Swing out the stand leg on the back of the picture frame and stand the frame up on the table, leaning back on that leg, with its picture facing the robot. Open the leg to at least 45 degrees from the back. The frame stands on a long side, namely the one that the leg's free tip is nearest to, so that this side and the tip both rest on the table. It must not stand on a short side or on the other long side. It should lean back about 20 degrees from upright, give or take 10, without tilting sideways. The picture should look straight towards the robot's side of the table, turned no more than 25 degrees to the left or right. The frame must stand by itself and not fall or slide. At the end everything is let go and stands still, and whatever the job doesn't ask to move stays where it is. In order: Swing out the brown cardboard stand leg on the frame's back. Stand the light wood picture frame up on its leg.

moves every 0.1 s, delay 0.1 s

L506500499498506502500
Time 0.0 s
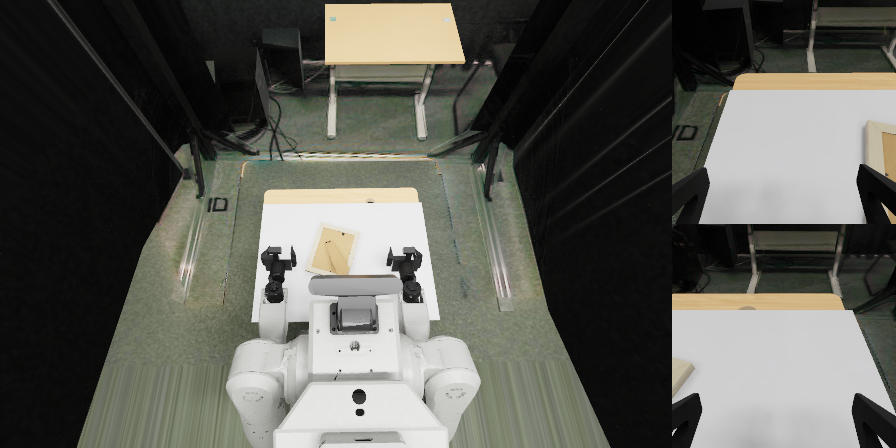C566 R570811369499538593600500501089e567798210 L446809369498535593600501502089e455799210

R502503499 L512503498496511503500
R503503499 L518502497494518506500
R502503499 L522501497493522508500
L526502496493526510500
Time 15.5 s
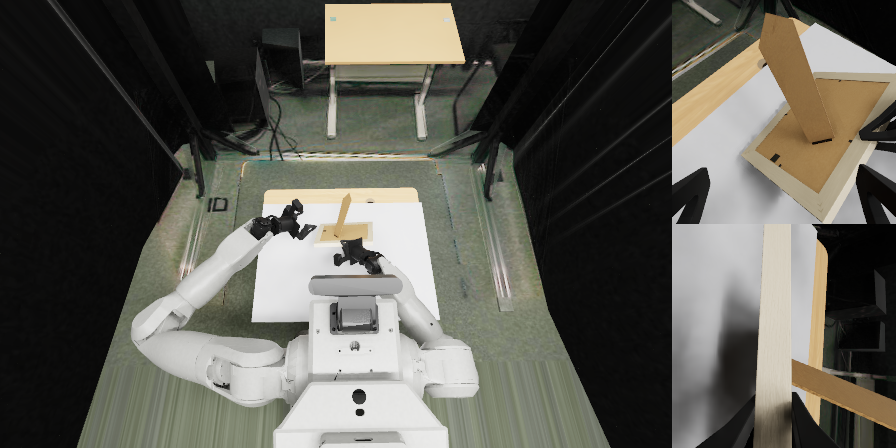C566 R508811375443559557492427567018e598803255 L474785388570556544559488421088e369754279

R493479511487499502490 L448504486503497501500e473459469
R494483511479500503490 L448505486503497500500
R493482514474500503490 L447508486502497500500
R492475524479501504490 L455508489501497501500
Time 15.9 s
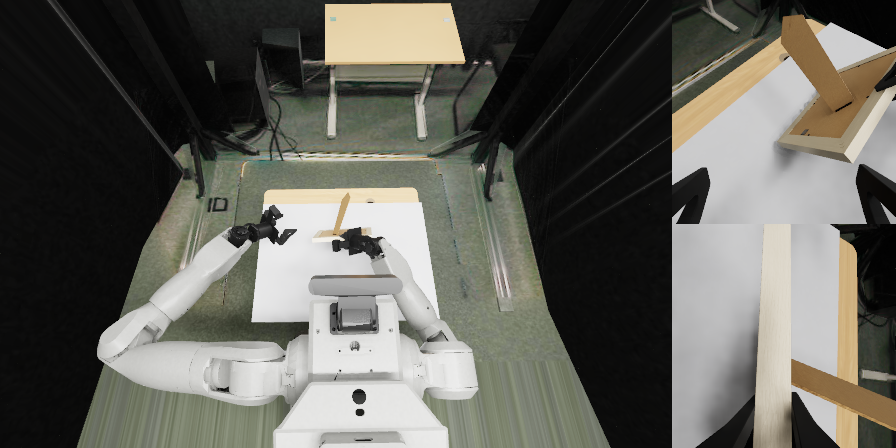C566 R507805378442572540494448585018e592804270 L455785383569552550562491422088e359739267

R493479522477500503490 L463507492501498501500
R494488520476500503490 L480503496
R493491519475500503490 L493501498
R494495519475500503490e501478552
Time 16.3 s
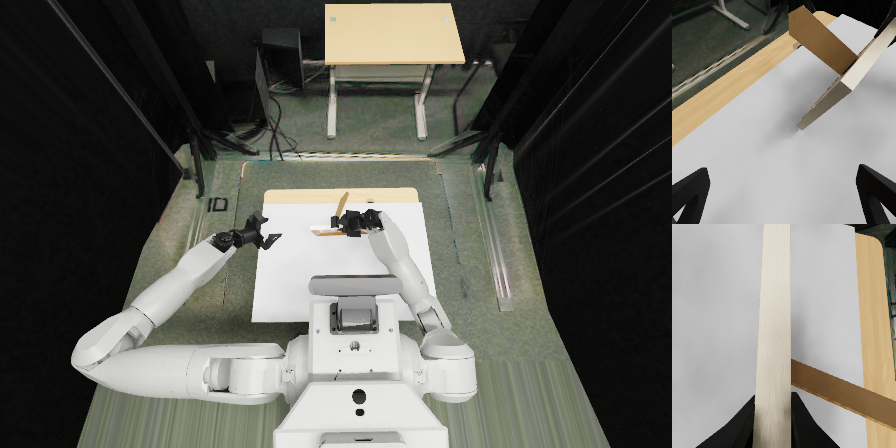C566 R505799387441579516497478597018e584800291 L443787381567552552564493424088e355727262

R494496519475499504490e507474551 L502499499
R499501519473499503490 L502499499
R502505521472500502490
R498508517478500502490e502477536
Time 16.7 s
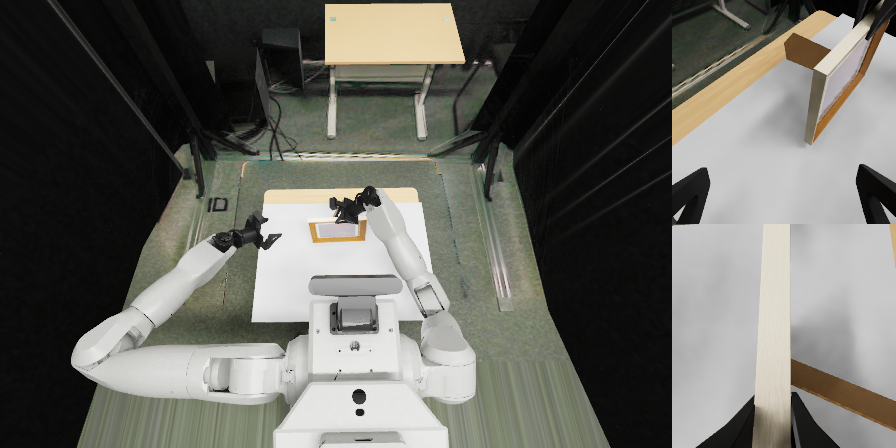C566 R503800395438578490499512599018e583792308 L443787381567552552564493424088e355727262

R493508508481499504490e506479529
R499507501487498502490
R506507503493500501490
R502503497496499502490
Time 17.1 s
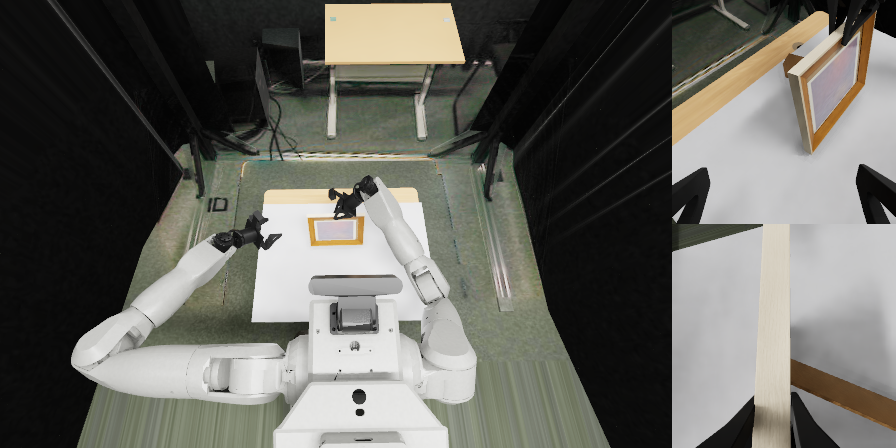C566 R501805400437574476500531595018e583786318 L443787381567552552564493424088e355727262

R499499493496498502490e509495504
R498497493496498502490e509495504
R502496494496498501490
R504495498497499502490
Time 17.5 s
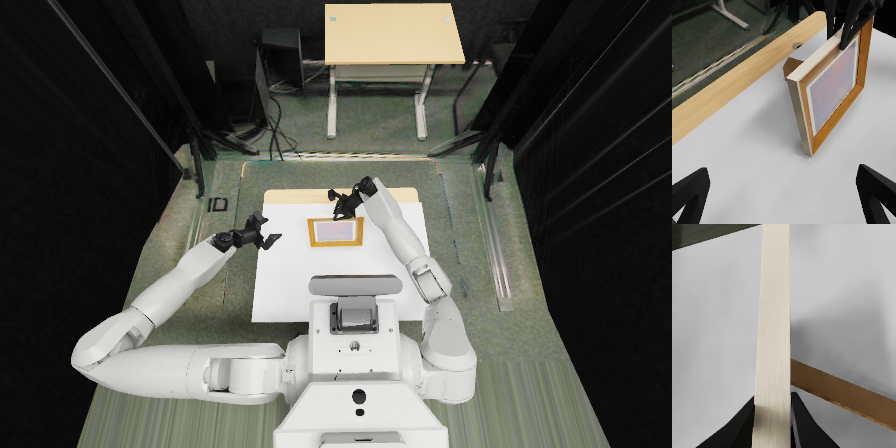C566 R500807400437574475499532595018e584785319 L443787380567552552564493424088e355727262

R502496496497498502490
R500498496
R499499496
R499499498
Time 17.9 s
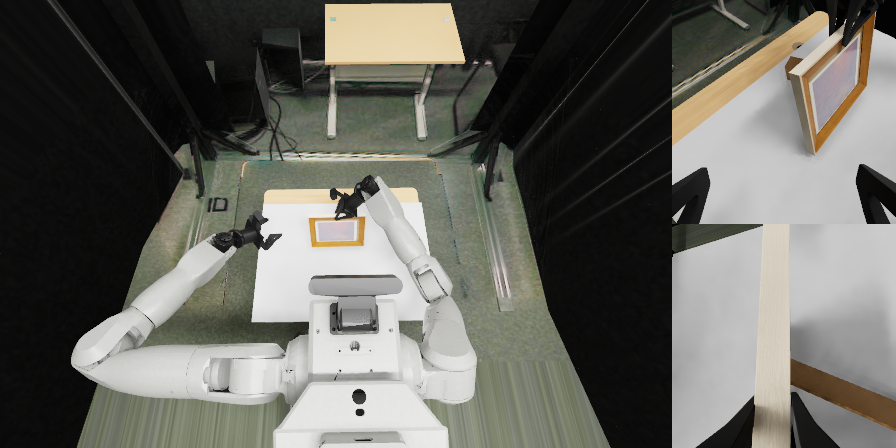C566 R502806399437572473499534594018e585785319 L443787380567552552564493424088e355727262

hold
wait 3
R500503500
R500506500
R500506500e512495503
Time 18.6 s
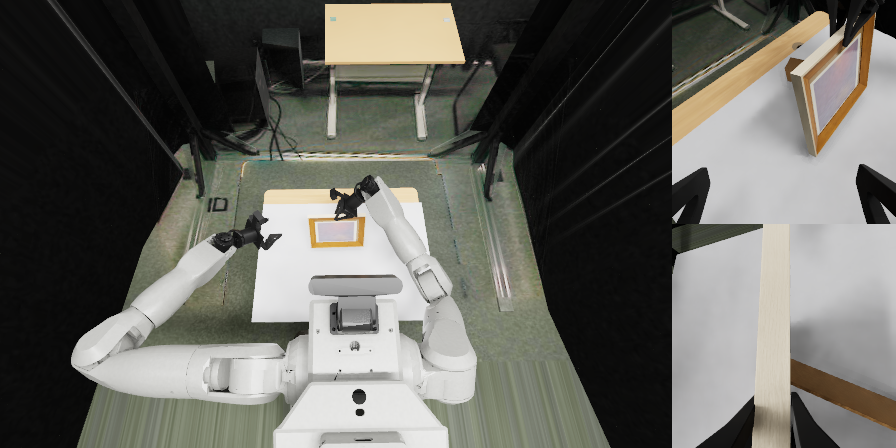C566 R502806399436572472498535594018e585784319 L443787380567552552564493424088e355727262

R499507499e515493504
R504506501
R506503506
R503504504
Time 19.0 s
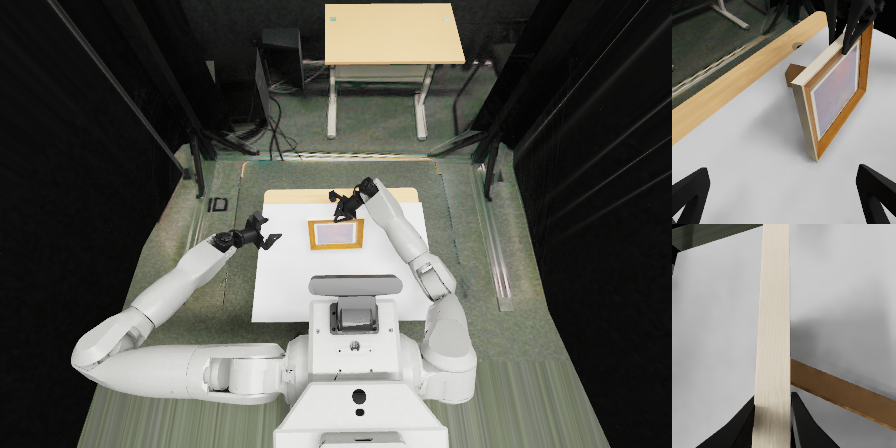C566 R501809398436572471497535594018e588783320 L443787380567552552564493424088e355727262

R500505501e511494504
R499507500e512493504
R503506501
R505508504
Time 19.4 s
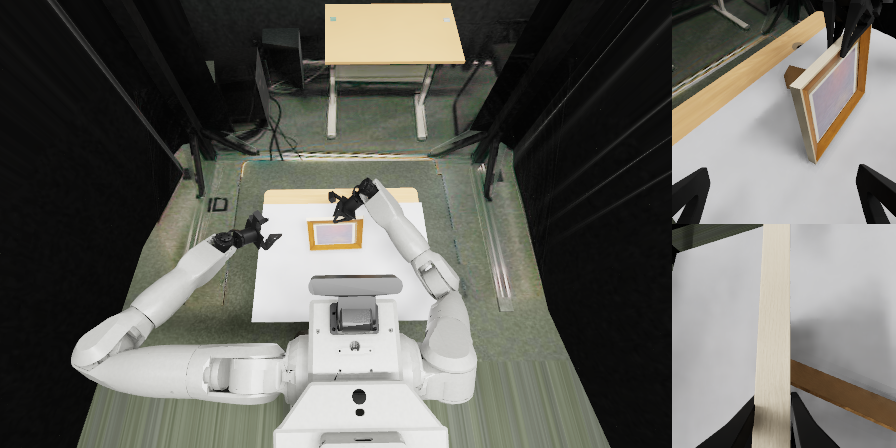C566 R500810398436571471496535593018e590781322 L443787380567552552564493424088e355727262

R503510502
R502511501e507496501
R502513501e508495502
R500500500500500500490
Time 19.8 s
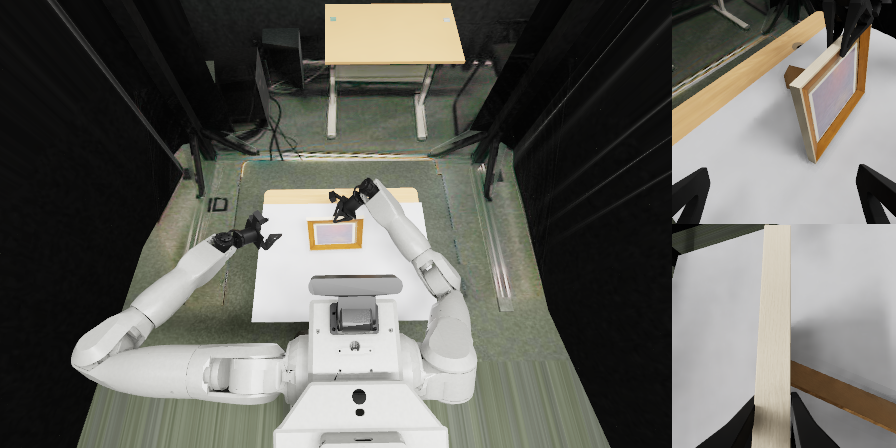C566 R500810398435570470496536593018e592780322 L443787380567552552564493424088e355727262

R500500500
R500504500
R501506500
R501505500500501499540
R502505501500501499540
R502505501500500499536
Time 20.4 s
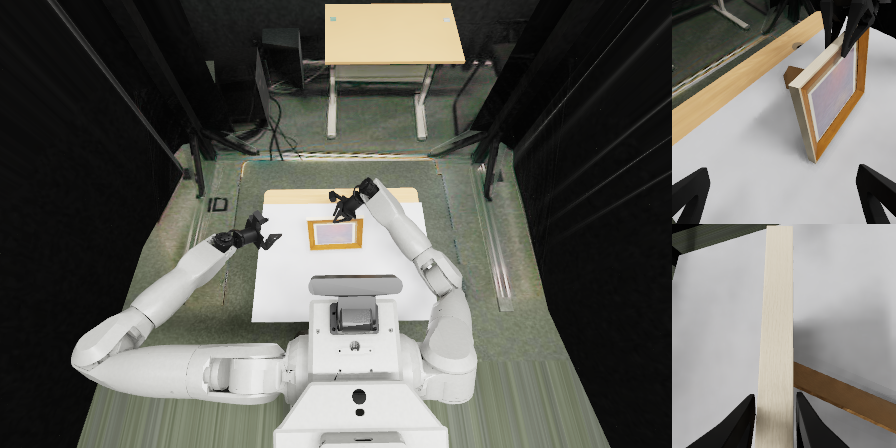C566 R500810398435570470496536593035e593779323 L443787380567552552564493424088e355727262

R501506500500500499516
R501504500
R501503500
R500502500
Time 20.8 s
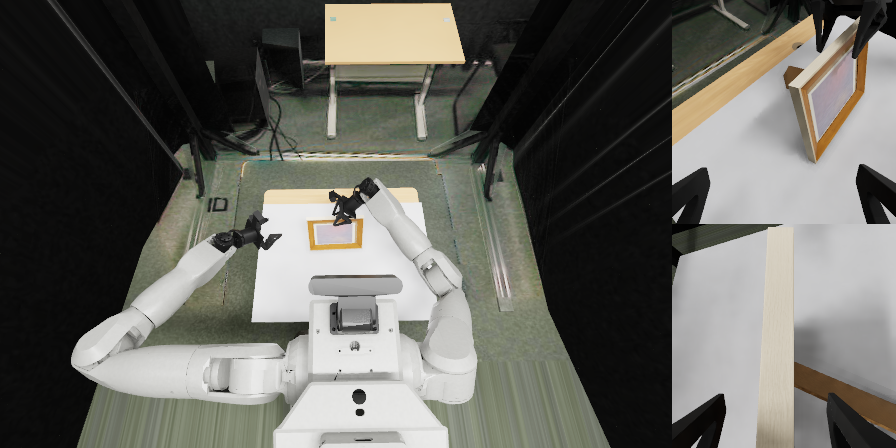C566 R500810398435570470495536593060e593779323 L443787380567552552564493424088e355727262

hold
R502498502
R503495502
R508487505
R512480508e516485510
R520470514e522477514
R527462520
R526463519
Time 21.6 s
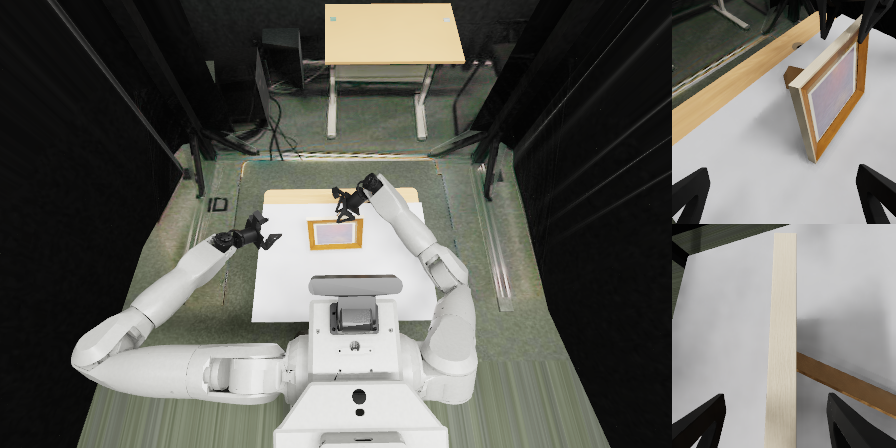C566 R503805400435569469495537593060e597775326 L443787380568552552564493424088e355727262

R521470513
R510484506e514485507
R503495501e510490504
hold
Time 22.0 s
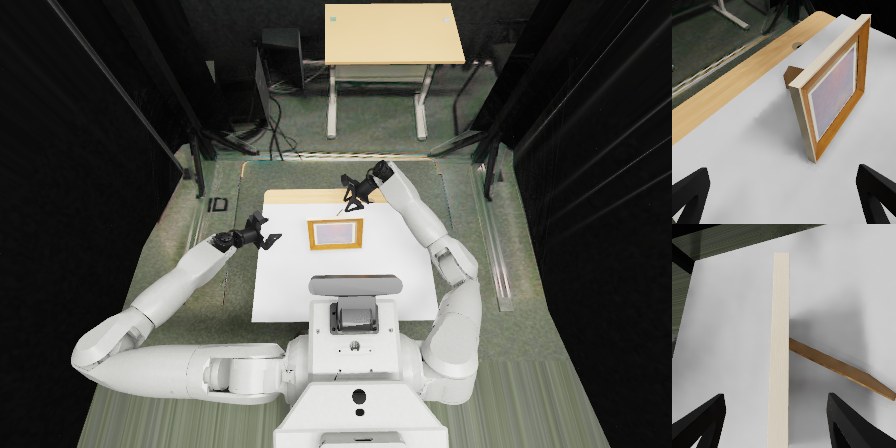C566 R512792406435570470495536593060e603767330 L443787380568552552564493424088e355727262

hold
hold
hold
hold
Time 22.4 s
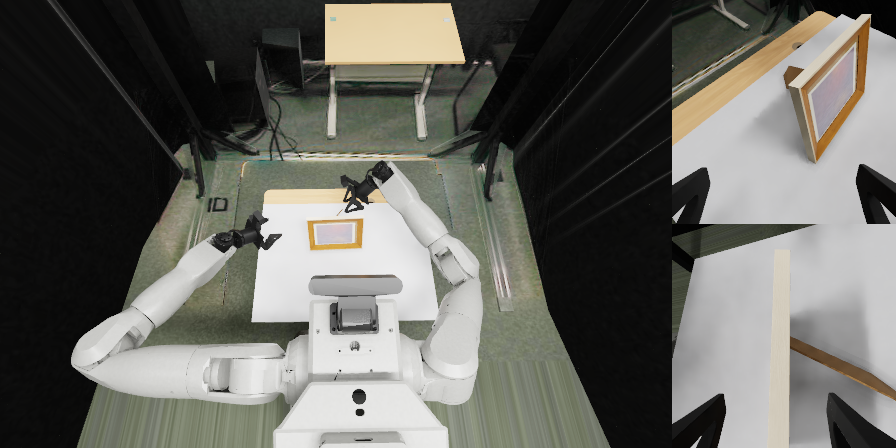C566 R511793406435570470495536593060e603767331 L443787380568552552564493424088e355727262

hold
hold
hold
hold
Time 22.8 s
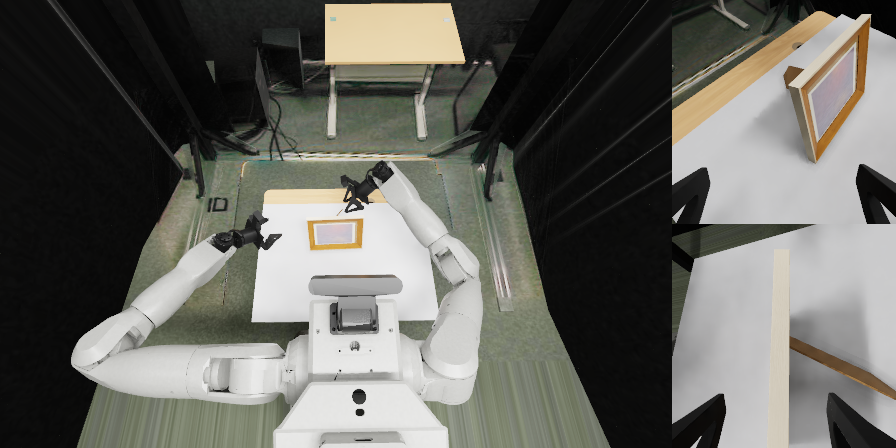C566 R512793406435570470495536593060e604767331 L443787380568552552564493424088e355727262

hold
hold
hold
hold
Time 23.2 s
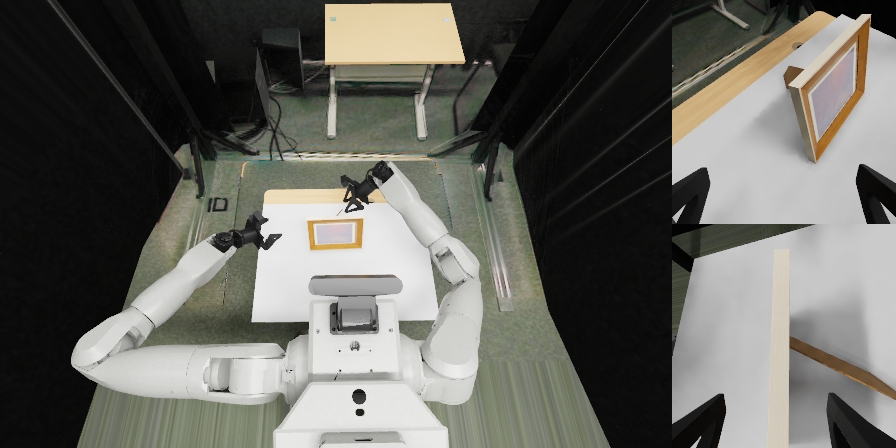C566 R512793406435570470495536593060e604767331 L443787380568552552564493424088e355727262

done
